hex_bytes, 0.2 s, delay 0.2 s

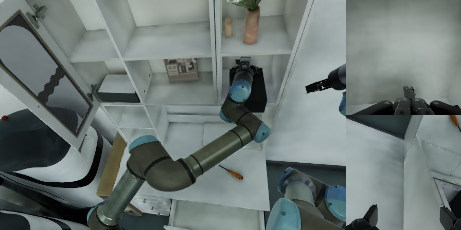R 453 709 586, -7 87 49, -98 1 -17, 87. L 231 754 820, 30 37 88, 95 -6 -30, 0. Camera 1388, -15 79 59, 98 18 0

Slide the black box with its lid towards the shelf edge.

8008008008008008000107E68017B2800800800FFE
